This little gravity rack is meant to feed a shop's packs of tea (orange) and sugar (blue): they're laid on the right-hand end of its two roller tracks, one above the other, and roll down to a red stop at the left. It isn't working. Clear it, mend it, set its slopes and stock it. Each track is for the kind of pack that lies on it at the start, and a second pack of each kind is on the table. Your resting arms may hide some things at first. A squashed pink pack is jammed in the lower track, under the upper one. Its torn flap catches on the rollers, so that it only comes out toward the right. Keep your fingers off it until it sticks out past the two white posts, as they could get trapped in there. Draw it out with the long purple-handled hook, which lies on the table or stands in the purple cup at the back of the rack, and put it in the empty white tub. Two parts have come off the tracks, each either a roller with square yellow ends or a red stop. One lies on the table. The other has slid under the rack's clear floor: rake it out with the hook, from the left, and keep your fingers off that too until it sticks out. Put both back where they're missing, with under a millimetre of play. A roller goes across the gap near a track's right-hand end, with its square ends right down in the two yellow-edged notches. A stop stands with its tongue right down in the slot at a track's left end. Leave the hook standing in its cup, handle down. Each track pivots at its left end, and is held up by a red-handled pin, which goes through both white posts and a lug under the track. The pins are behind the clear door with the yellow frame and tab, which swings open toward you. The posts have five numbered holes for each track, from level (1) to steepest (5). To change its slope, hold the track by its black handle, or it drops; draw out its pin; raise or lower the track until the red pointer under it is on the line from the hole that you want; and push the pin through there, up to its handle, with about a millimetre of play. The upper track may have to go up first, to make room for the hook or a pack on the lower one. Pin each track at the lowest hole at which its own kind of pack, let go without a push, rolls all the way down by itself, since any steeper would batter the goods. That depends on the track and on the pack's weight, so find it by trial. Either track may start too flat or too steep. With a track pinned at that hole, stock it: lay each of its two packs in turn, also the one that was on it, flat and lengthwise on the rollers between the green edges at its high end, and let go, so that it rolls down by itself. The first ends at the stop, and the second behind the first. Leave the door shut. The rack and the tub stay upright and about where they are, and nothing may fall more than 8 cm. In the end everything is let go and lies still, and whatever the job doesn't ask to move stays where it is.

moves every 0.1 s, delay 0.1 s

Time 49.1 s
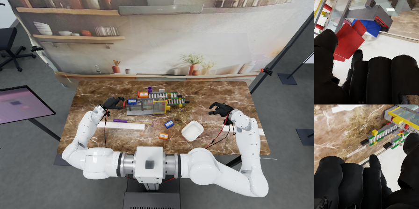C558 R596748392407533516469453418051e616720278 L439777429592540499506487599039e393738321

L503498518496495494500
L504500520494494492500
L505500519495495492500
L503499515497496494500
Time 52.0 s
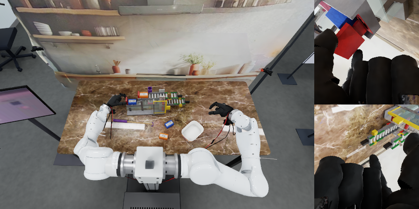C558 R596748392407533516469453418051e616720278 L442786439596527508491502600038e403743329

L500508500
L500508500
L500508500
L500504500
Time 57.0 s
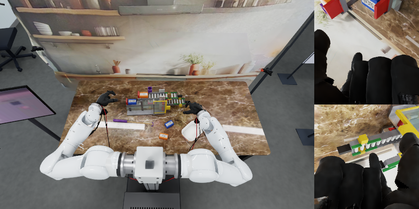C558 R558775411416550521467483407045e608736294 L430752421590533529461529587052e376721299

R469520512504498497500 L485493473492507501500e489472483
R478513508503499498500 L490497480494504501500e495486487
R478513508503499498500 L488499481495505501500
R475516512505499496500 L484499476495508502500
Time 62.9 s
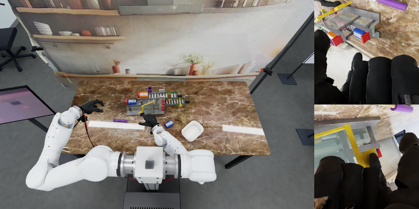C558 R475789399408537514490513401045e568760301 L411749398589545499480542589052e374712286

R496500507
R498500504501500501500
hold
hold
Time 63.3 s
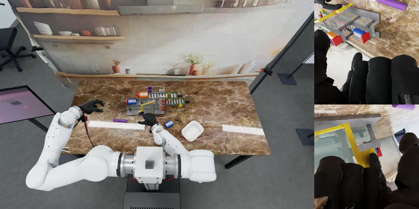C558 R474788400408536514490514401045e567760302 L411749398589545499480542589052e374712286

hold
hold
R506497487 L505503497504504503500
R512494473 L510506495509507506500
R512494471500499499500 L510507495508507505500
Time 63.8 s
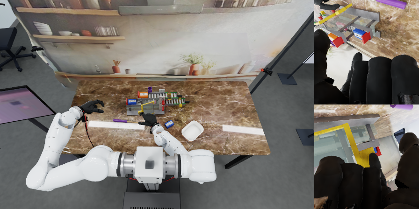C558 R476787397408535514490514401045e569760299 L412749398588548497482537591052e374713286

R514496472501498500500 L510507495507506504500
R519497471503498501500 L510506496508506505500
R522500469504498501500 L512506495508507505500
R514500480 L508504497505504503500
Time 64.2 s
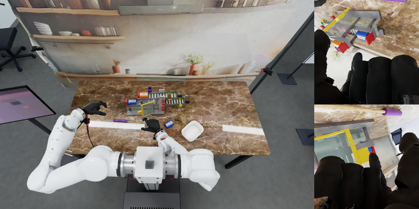C558 R483786383407534513493518402045e578757289 L417752396583556495491522597052e375714284

R516496483503500500495 L508505498505504503500
R522490480506501501495 L510506497507506505500
R526490476507501501500 L513506496508507505500
R516494484504500501500 L508504497505504503500
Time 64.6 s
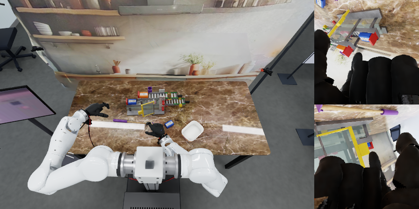C558 R490783375407532516492525404040e586753282 L420754394578562495497512599052e375715283

R518491488504501501500 L509504498504504503500
R525485488507503502500 L511505498507506505500
R530484486508504502500 L514506497508507506500
R519491491505502501500 L509503499505504503500
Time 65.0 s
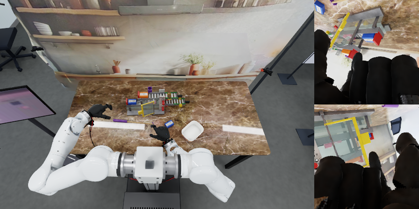C558 R499777370406527522487533407040e592747277 L424756393573568495504503600052e376716283

R520490496505502501500 L510502499505504503496
R527483499507503502500 L511504499507505506500
R531481500507504502500 L515505498508506506500
R519488500504502501500 L510503499505504503500
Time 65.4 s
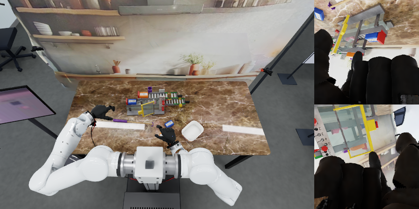C558 R509771369407523528483541411040e598742274 L428758392568573497511494599047e376716283

R519490506503501500495 L510503500505504503500
R526486512503502501495 L512504501507505506500
R530483516504503501500 L516504499508506507500
R518489509503502500500 L511502500505504504500
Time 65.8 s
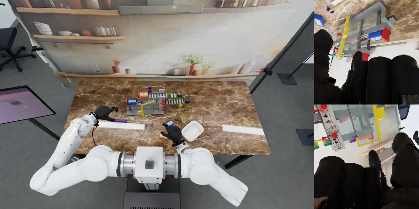C558 R519766372407520532480545413035e602738274 L433760392562579500519486597047e376717283

R517492513 L511502500505504504500
R522492521 L513504501507505506500
R526489527 L517504501507506507500
R517493518 L511502501505504504500
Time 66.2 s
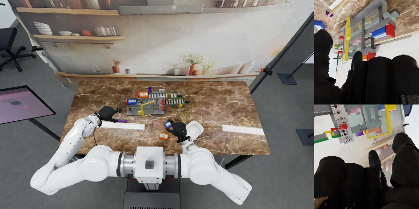C558 R525764377408520532479545413035e605735275 L437762392557582502525480595047e376718284

R515496519499500499500 L511502501505504504500e501505504
R518497526497500499500 L513505502507505507500
R522494532498500498500 L518503502508506507500
R515496521 L512501502505504504500
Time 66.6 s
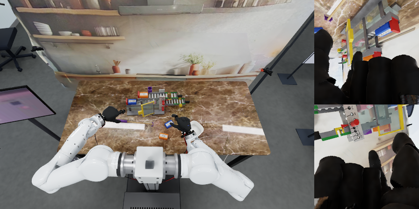C558 R534762388408522531480542411035e608734280 L442764392548587508535473590047e376719287

R513498522498499498500 L512501502504504504500
R515500528495498498500 L514503503506505507500
R519498535496498498500 L518503503507506508500
R513498523 L512501502505504504500
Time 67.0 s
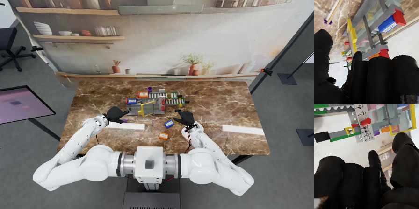C558 R540762397407525527483536408035e609734285 L448765393541591512543470585047e376719290

R512499524497499498500 L513501503505504504495
R512503529494497498500 L515504504507505507495
R515501536495497497500 L519503504507506508500
R510500524497499498500 L513501503504503505500
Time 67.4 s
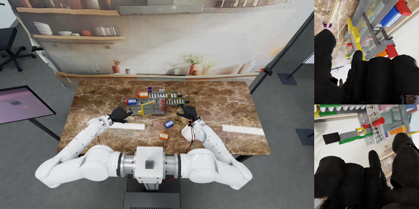C558 R545764408407529522487530405035e608735293 L453767393533593517552467579042e377722293

R510501524496498498500 L513500504505503504500
R510506529493496498500 L516502505506505507500
R514504537493497498500 L520503506507506508500
R509501524496499499500 L514500505505504504500
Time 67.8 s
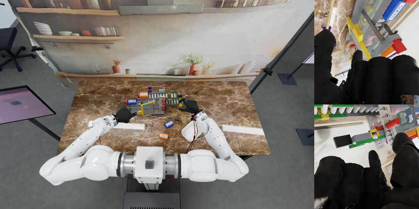C558 R549766419407533515492522403035e606736302 L459769395525594523560466572042e378726297

R509502524496498498500 L514500504504504504500
R508507529492496497500 L515502506506505508500
R512505537492497497500 L520503506506506508500
R508501525496498499500 L514500504504504504500
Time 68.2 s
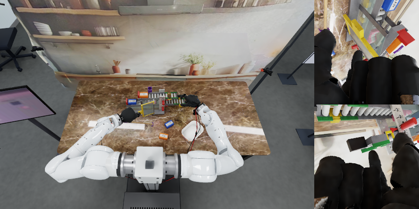C558 R553768429407537507497512401035e603737313 L465770396518594529568467565042e381730300

R508503525495498498500 L514500505504504504500
R509508530491496497500 L516503507506505508500
R511505537491496498500 L520503507506505508500
R510503527495499498500 L513501505504503505500
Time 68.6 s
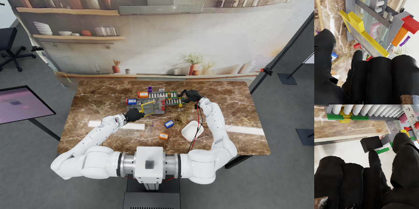C558 R555770440408538497505502400034e598736325 L471771398511593535575469558042e385735305

R508504512498502498500 L517502507505505507500
R504504501 L525504511508508512500
L532503513509510513495
L532502514510509513495
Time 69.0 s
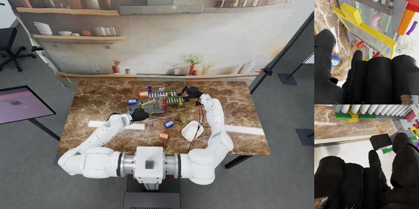C558 R558771443408539498503501400034e595734332 L480772401501590545585475547039e391740312

L531502514510509513500
L532502513509510513500
L531501515509510513500
L531501515509510513500
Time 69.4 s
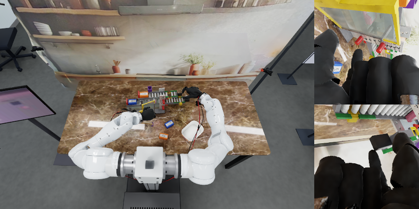C558 R558771443408539498503501400034e595734332 L493774407491581558594487532037e400743324

L530501516509509513500
L530500516509509513500
L529500515510510513500
L528500515510510513500
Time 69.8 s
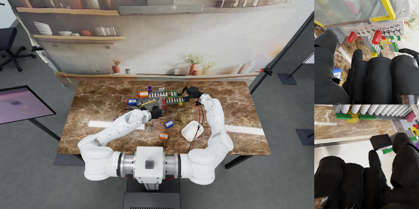C558 R558771443408540498503500400034e595734332 L505774412486569571598502518037e408743334

L516501509505506508500
L514499509505505507500
L514500511506505509500
L517500509506506508500
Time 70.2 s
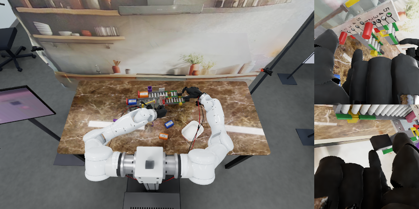C558 R558771443408540498503500400034e595734332 L512774416484560578599513510037e414741342

L510500506504504505500
L507500505503503504500
L507500506503503505500
L507500505503503504500e505491512
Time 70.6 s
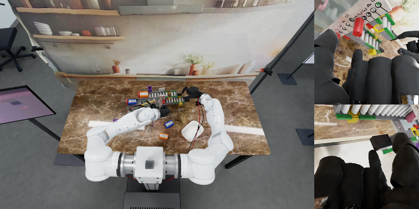C558 R558771443408540498503500400034e595734332 L516774418484554582598519506037e418739346

L507500505503502504500
L506500505503502504500
L506500505503502504500
L505500505503502504500
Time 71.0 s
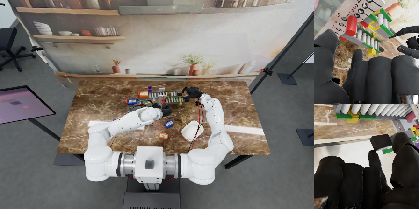C558 R558771443408540498503500400034e595734332 L519774420484550585597524504037e420736349

L504500503501502502500
hold
hold
hold
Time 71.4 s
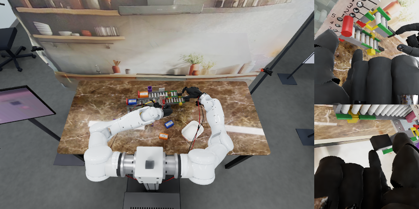C558 R558771443408540498503500400034e595734332 L520774420485549586597525503037e421735351

hold
R493503500 L499504506
R488506500 L498507511
R485506499 L497507512
R485505498 L498504507
R484506496 L499503505
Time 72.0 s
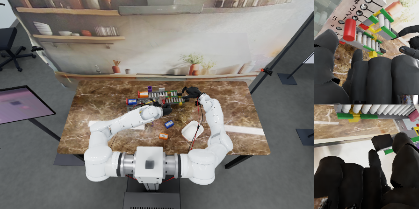C558 R557772444408540500500501400033e594734331 L519776424485549586597525503037e422735351

R482507495499497499500 L499503506
R480508495499497499500 L499503507
R478509494499497500500 L499503507
R477510493499496500500 L499504506
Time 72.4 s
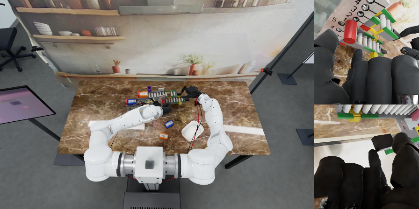C558 R556772445409541502499502400033e594735332 L519777426485549586597525502037e423734352

R477511492498496500500 L499503506
R480511491498496500466 L499502503501500501464
R482510491498495500466 L500500501501500501464
R487510492498496499500 L502497501501500500487
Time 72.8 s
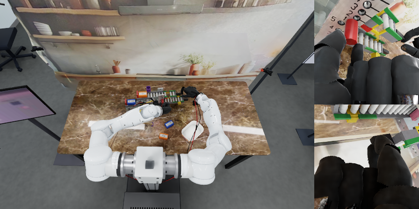C558 R553772445408540501500502400000e593736332 L518779428484549586596527503016e423734352

R489509493498497499500 L502497501501500499488
R489509493498497499500 L502497501501500499488
R490509492498497499500 L502497501501500499488
R490509492498497499500 L502497501
R489509493498497499500 L502497501
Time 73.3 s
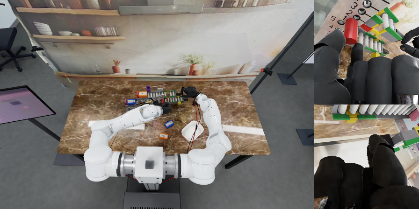C558 R553772445408540501500502400000e593736332 L518779428484549586596527503016e423734352

R489509493498497499500 L502497501
R490509493498497499500 L501497501
R490509492498497499500 L501497501
R489509492498497500500 L501497501
R489509493499497500500 L501497501
R490509493499497500500 L501497501
R490509493498497499500 L501497501
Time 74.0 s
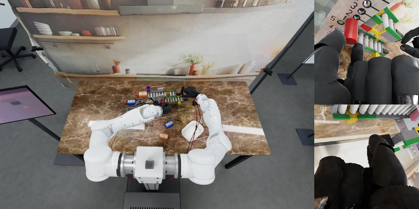C558 R553772445408540501500502400000e593736332 L518779428484549586596526503016e423734352

R489509493498497499500 L501497501
R489509493498497499500 L501497501
R490509492498497499500 L501497501
R490509492498497499500 L501497501
R489509493498497500500 L501497501
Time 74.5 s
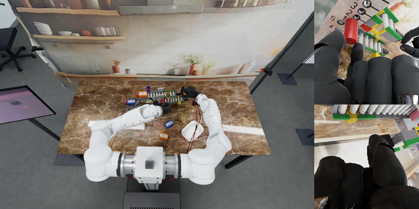C558 R553772445409540501500502400000e593736332 L518779428484549586596526503016e423734352

R489509493498496500500 L501497501
R495507493498496499516 L501497501500500500524
R499505493498497499516 L501497501500500500524
R502503494498498499511 L501497501500500500516
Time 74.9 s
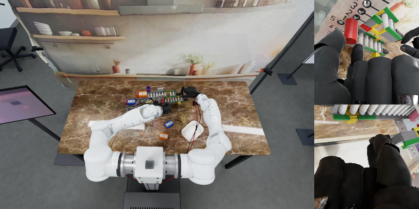C558 R553773444409541499501501400011e593735332 L519778428485548586597526503031e423734352

R499502496
R500501497500498500518 L499502499
R503500498500499501518 L499502499
R503498500500499501508 L499502499
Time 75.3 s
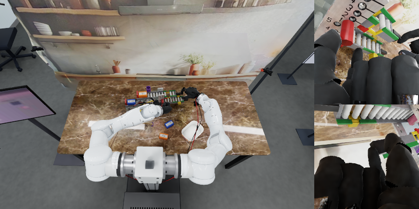C558 R555773443409541498502500400028e594735332 L519778428485548586597526503033e424734352

R503495501 L499502499
R505494502
R504495501
R502496502
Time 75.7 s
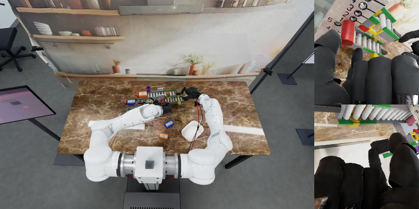C558 R556773443409541497503500400029e594734332 L519778428484548586596526503033e424734352

R500497501
R500497501
R500498501
R500498501
R500498501
R500498501
R500498501
R500498501
R499498501
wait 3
R498498507500498497500 L497500504500498500500
R498497513500496494500 L495500508501496500500
R496497516501495494500 L494499511501495500500
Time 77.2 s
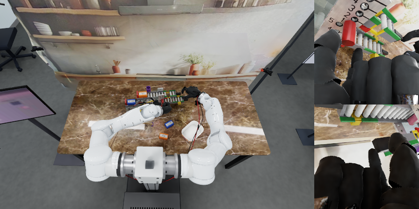C558 R556771445410544494506500400029e592733335 L518778429482548586596526506033e424734352

R496498516501496494500 L494500510500495500500
R492503509500498496500 L496500507
R490505502 L499500502
R489509498
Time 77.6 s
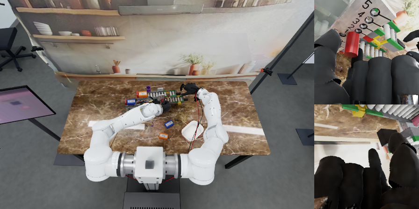C558 R553771449413549492510500400029e588730342 L516778432478548585596527510033e425735352

R493506498
R494505498
R494506498
R492507498
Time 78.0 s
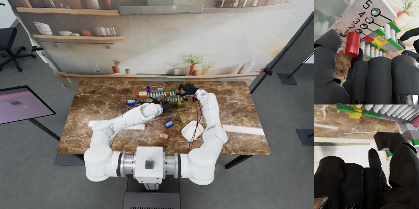C558 R551773449413549492510500400029e587731341 L516778432478548585596526510033e425735352

R493507497
R493506498
R494506498
R496504498500499500469 L500500500500500500465
